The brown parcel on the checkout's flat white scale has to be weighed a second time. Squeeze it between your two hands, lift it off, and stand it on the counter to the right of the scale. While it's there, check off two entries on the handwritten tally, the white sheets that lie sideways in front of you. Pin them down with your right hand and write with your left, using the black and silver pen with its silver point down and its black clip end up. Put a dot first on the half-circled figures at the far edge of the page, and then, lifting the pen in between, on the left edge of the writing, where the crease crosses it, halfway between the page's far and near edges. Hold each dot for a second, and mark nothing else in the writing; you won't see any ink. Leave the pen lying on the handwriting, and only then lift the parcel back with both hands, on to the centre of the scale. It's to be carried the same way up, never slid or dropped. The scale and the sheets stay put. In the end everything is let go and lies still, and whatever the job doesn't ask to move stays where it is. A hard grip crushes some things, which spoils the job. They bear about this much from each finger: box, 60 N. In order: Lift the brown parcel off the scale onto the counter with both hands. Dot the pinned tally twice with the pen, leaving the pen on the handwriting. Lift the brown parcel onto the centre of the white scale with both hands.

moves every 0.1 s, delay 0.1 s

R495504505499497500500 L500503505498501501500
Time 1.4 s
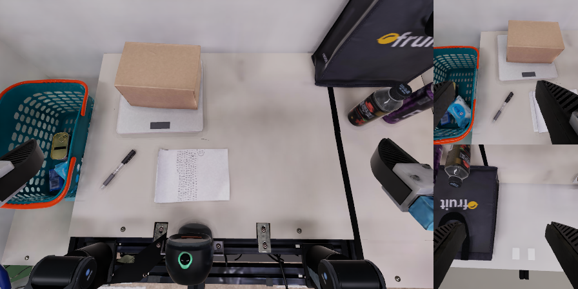C574 R566561267504563578400503502096 L423565269507565576600497494097

R490508509498494500500 L499507510497501501500
R478516521496488499487 L498515521493503502487
R469521532494483499487 L499521531491505503487
R459527542493480499481 L500528543489509502479
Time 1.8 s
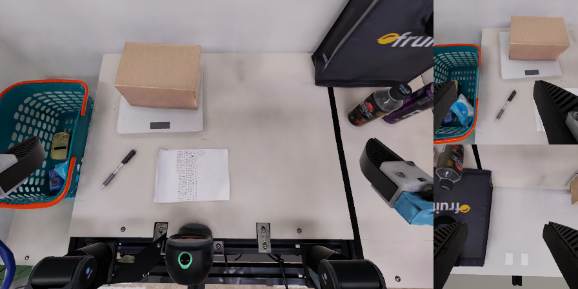C574 R562565270498566575400503494087 L422568272505569572600499493089

R453531547493478499487 L500530551489511502485
R450533549494478500481 L499532556490513500479
R450533550495479500487 L499531557492514499486
R449532550496481501482 L499532558495515498479
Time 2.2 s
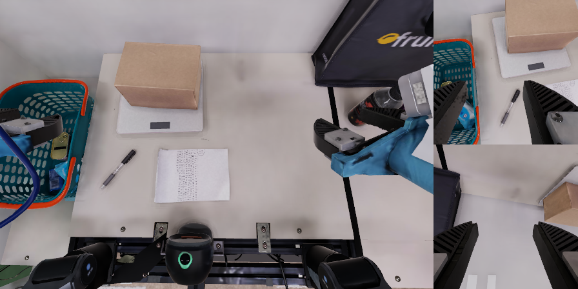C574 R548577285482574565404502471063 L421580288512580559598500481063

R449532549497483501487 L499531558497515497485
R449529549499484502482 L499530558500515497479
R449526551501485503487 L498531558501515497485
R449525552503487503482 L498531558503515497479
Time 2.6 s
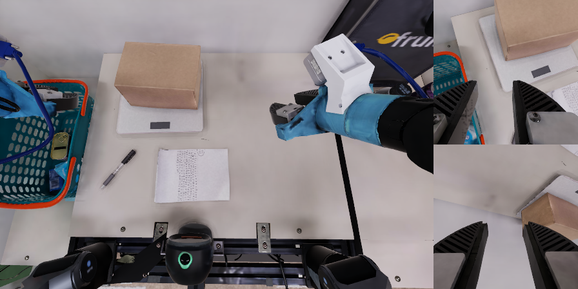C574 R531591300469579553412497453039 L420592306523583550593495465037

R449525552504488503487 L498531558505514497486
R450525552505489503482 L500531557507514497482
R450525552506490503487 L501531555508514497488
R454525550507492503489 L504529549508512498491
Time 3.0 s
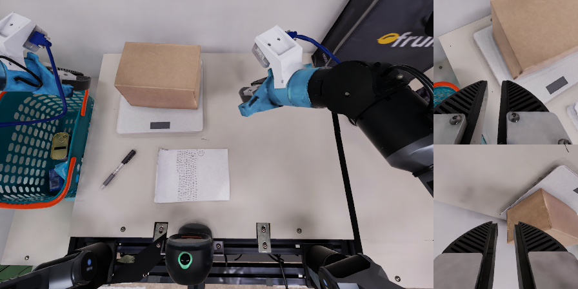C574 R515603315460578548419495441016 L419605323534581548586494449013

R458525548508494503495 L506527544508511498500
R466523544508496502500 L509525539507510499500
R471521541507497502500 L511524536507510499500
R477519538507498502494 L514523531507510499496
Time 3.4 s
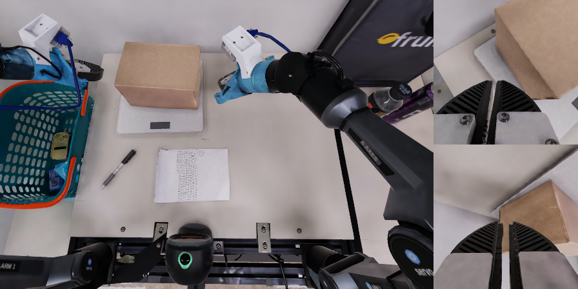C574 R503615329456576548424496436006 L420616337541577548579496438004

R480519536507499501494 L517521528507509499500
R485514529507500501500 L515516521506507499500
R488509524506500501500 L513511517505505498500
R492500516505500501500 L509504511503503498500
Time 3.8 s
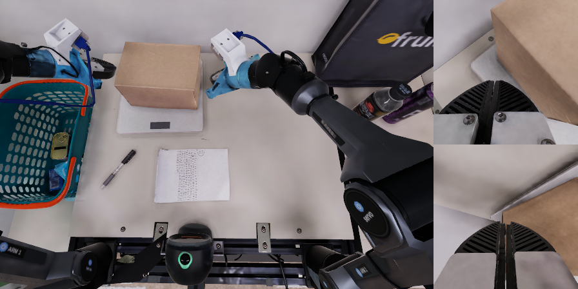C574 R497625338455574550424498435000 L424623344546574548572500431000

R495494511504500501500 L506500507
R497491507503500501500 L505498505
R497491506503500501500 L505498504
R497492505503500501500 L505498504
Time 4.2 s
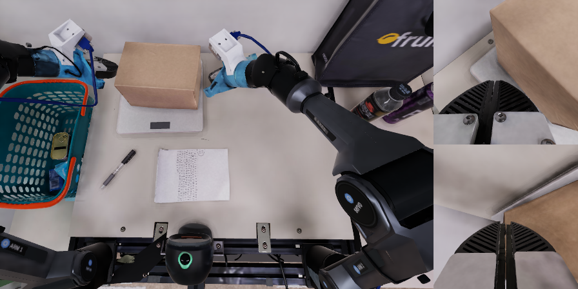C574 R496626340455573551424499435000 L424624345547574549571501430000

R498493505 L505498503
R498494504 L504499502
R498496503 L503499501
R499497502
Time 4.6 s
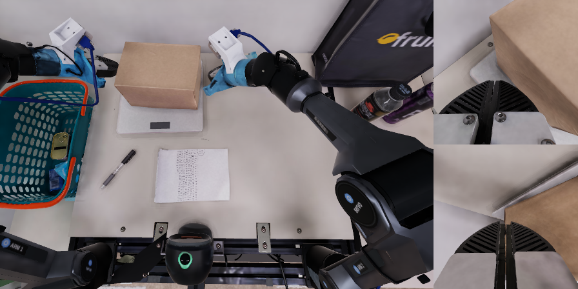C574 R496624341454572553424499435000 L425624346548573549571501430000

hold
hold
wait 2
R493502500 L505501499
R486502500 L510503498
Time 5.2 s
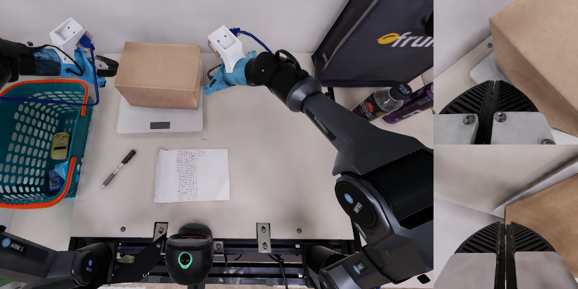C574 R496624342454571553424500435000 L426624346548573549571501430000

R481501498 L518503495
R480500496 L525502491
R481497494 L531499487
R481495493 L536496485
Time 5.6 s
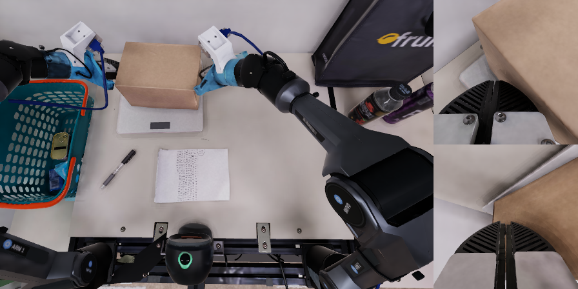C574 R490624341454571553424500435000 L430626346547573550572502431000

R479486494 L539489485
R476476495 L543483486498504497500
R475466494500497501500 L542474487497505496500
R473456494501497502500 L540464487497506495500
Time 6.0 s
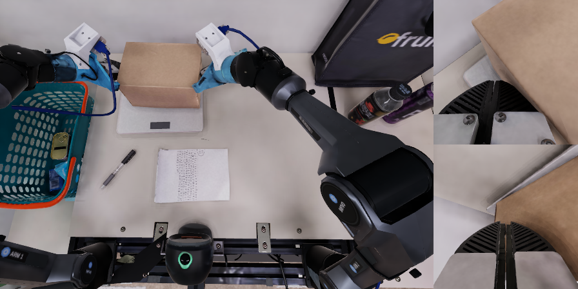C574 R491623342458574553423502436000 L430625345540574554576507435000

R472450493502497504500 L538456488498507495500
R471449491503497505500 L538453487498508494500
R472461489503497505500 L539464486498508494500
R472470489503497506500 L539476485497508494500
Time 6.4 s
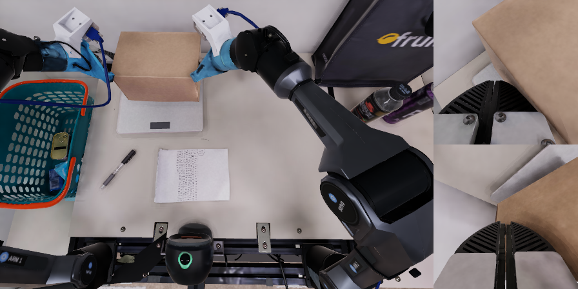C574 R491614344460575552423503436000 L430616346539574555576508436000

R471476489503497506500 L539485485497508494500
R471478490503497506500 L538487485497508494500
R471478490503497506500 L538487486498508494500
R471477490504497506500 L538487486498508495500
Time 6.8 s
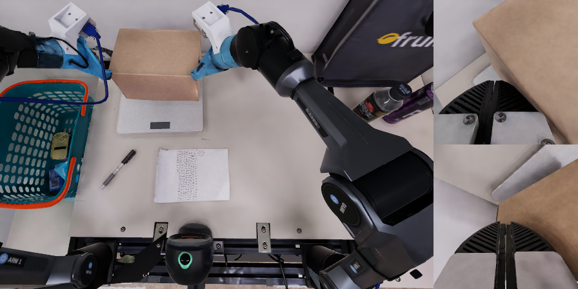C574 R491613343460576551423503436000 L431614346539574555576507436000

R470477491504497506500 L538487486498508495500
R470477491504497506500 L538487487498508494500
R480479489504497506500 L547488485498508494500
R490481487504497506500 L556488483498508494500
R509485484504497506500 L573489479498508494500
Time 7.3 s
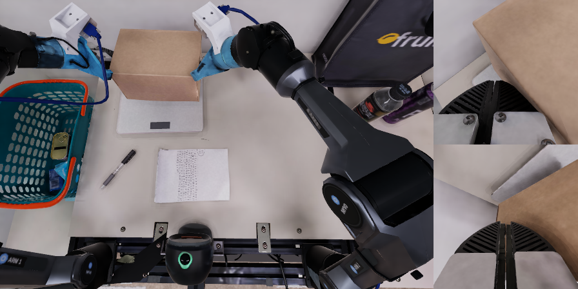C574 R493613342461576551423503436000 L432614345540574554576507435000

R523488483504498507500 L585490478498507494500
R531489483504498507500 L592490477498506494500
R533488483505498506500 L594491476498506494500
R532486483505498506500 L593490476498505495500
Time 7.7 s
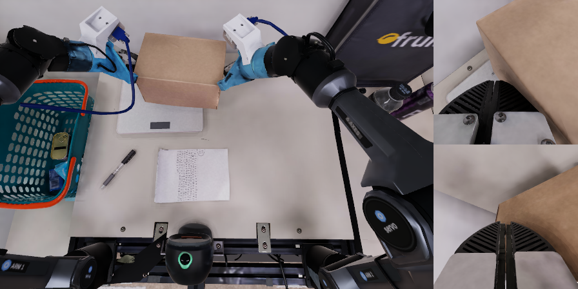C574 R509616337460577550423502436000 L449615343541574553575506434000

R531485484505498506500 L591490475498505495500
R531485484504497506500 L591489476498505495500
R531486484503497505500 L590489476498505495500
R527488484502496505500 L588489479499505495500
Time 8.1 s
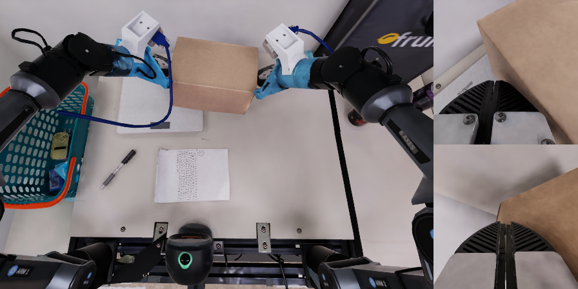C574 R530617334461575554422504437000 L470615340542574552574505433000

R523491482500495506500 L585490481499504495500
R511498482498494506500 L574494483500503495500
R500503482497493506500 L564496485501503495500
R485511482497492507500 L549501488502502495500
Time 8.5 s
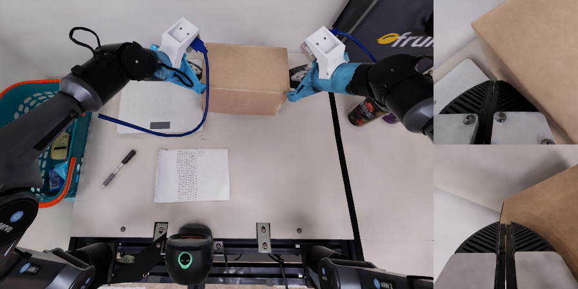C574 R549616333464573558420508440000 L488618336543576549573503431000

R474518483496492508500 L540504491503502495500
R467523484496492508500 L533506493504502494500
R464525485495492507500 L530508493504502494500
R463521485495492507500 L530504493504502494500
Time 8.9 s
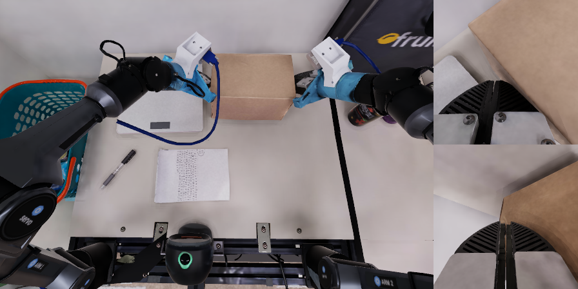C574 R553622332464572559420509440000 L492626334542577547572503431000

R462516485496492508500 L530500493505502494500
R465514486496492508500 L527497493505502494500
R467515485495491508500 L523501493504502495500
R479513488494491509500 L514499498503503496500
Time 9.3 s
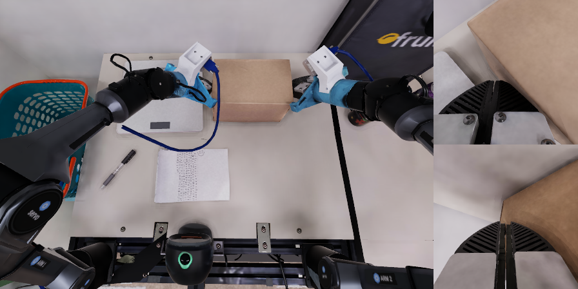C574 R553627333465572560420510441000 L492631334544575549573502432000

R491511492494491509500 L505497504502503497500
R503509493494491508500 L495496505501503498500
R515506495496493505500 L485495507
R517504481495500499500 L473493502499500500514
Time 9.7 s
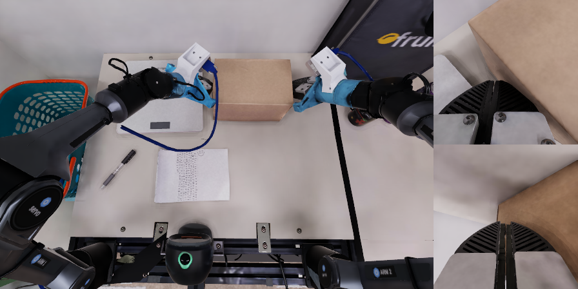C574 R554629333457571556422503437000 L493631335547573549572501430000

R518503468493507493500 L464492497498499502506
R509504447493511488500 L455493482495498505505
R502505434493514485500 L450495469492499507500
R490506428498511484500 L448499457489499509507
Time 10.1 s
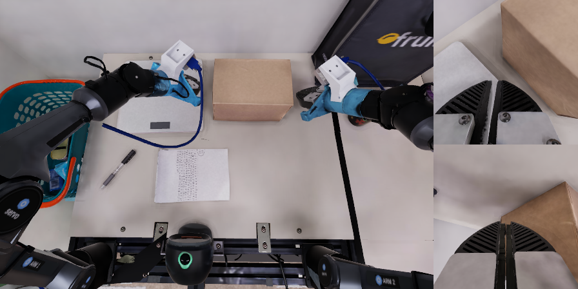C574 R559629323468577555418507443000 L482630334545576547573500431006

R482506429502508485500 L449502451488499510506
R470507435508500488500 L450504447487498511508
R462507441511494491500 L450505445487498512506
R453508448512487495500 L450505445488498512509
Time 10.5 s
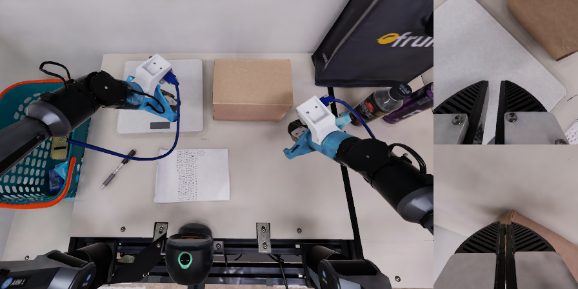C574 R551630300484579560418522448000 L466630319536585537573499432014

R448509454513484499500 L450505445488498512506
R446509459511482504500 L449505445488497513508
R463505473507487505500 L464504462492497510506
R460505473506485508500 L464504462492497510500
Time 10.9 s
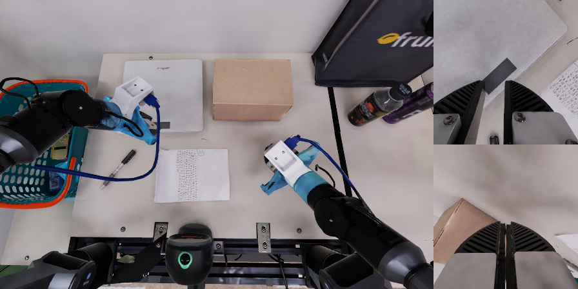C574 R534633285474571566428532438000 L452631302525593526575499434024

R451506467504482511500 L459504457491496512506
R441509459502479514500 L453506448489495514505
R440512457496480516500 L450509447487495515507
R442511458493481518500 L451512449487495516505
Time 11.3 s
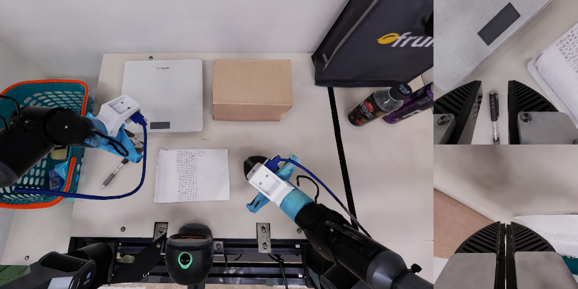C574 R517634276453563562438527426000 L441632288512598518577502436031

R450510462490484517500 L459514457486496515500
R457509465489487515500 L465515464486497514500
R469508472490490511500 L474512475489498511500
R478507479491493508500 L480512481490498508500
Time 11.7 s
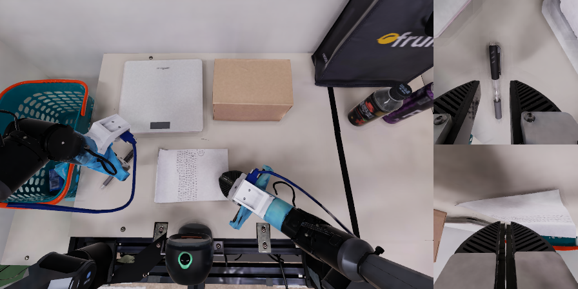C574 R501636265433557548448509415000 L429635276498600505578505438034

R488504487495496504500 L486509487493499506500
R494502492497497502500 L490506490495499504500
R498502495 L492504492497499503500
R499502496 L492503492497499503500
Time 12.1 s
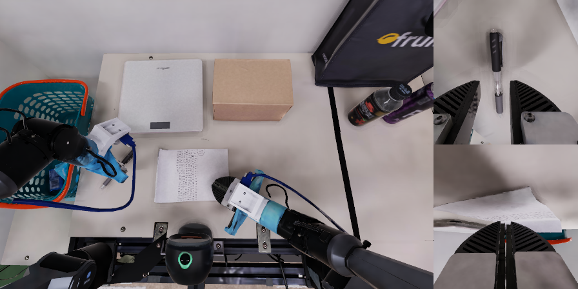C574 R497637262428556542451503413000 L427637275494600501579505439034

R499502497 L493503492497499503500
R500502498 L493503493497499502500
R500502498 L494503494
L496502496
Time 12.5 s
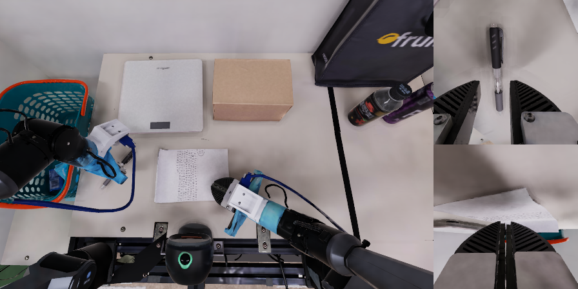C574 R496637261428556541452502412000 L426638273493600499579505439034

L498501498
hold
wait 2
L500503499499500501500
L499506499497500501500
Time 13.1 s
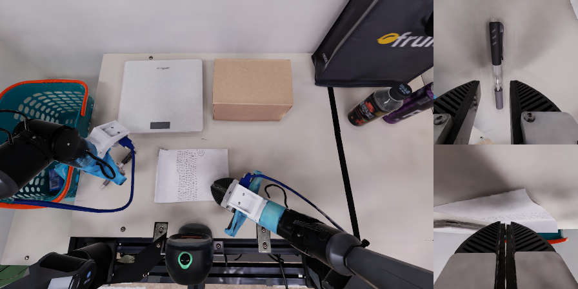C574 R496638261428556541452502412000 L425638273492600498579505439034

L499505499
L499505500498499500500
L500506500498499500500
L500506501498499500500
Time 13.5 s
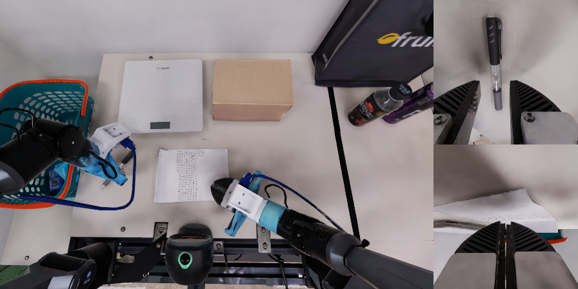C574 R496638261428556541452502412000 L425640272491599494579504439034

L500507502498499500500
L501507503498499500500
L501506504
L502505505500499500500
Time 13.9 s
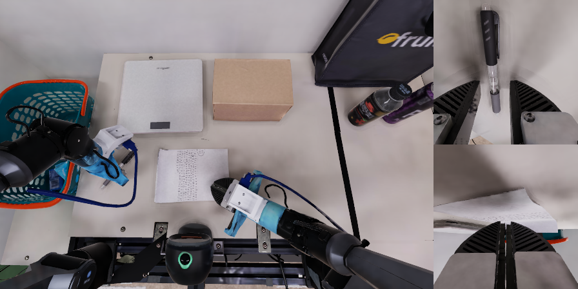C574 R496638261428556541452502412000 L424643270490599489580501439034

L502506507500499500500
L502505507
L502506508501500499500
L500500500500500500500
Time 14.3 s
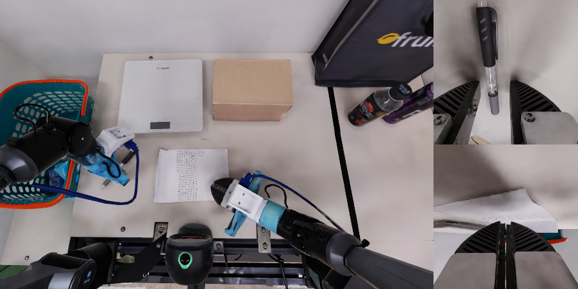C574 R496638261428556541452502412000 L424644270490599486580500440034

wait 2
L501499502
L501498502
L501497502
L501496502
L501497502
L501497502501500500466
L501497503501500500466
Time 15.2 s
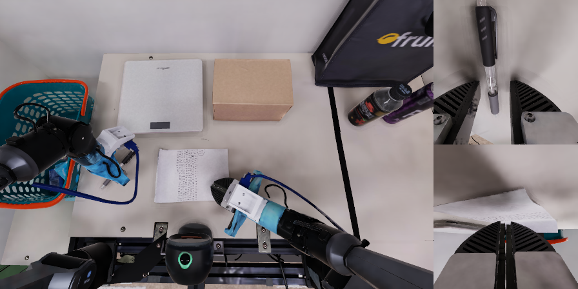C574 R496638261428556541452502412000 L424644270490598486580500440028

L501497503501500500479
L501497503501500500490
L501497503501500500490
L501498502501499500490
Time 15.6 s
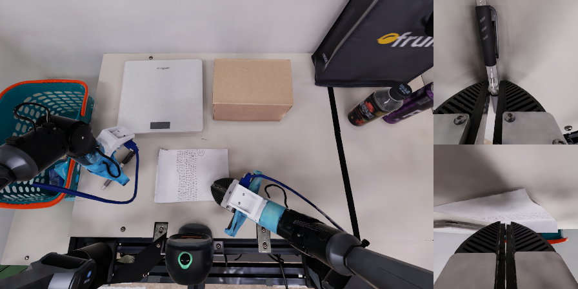C574 R496638261428556541452502412000 L424644270490598486580500440011

R501504499499501499500 L501494506503500499490
R502508497497501498500 L501490511505500499490
R502510496497500497500 L502483515509500498490
R502510496497500497500 L503478516512500498490
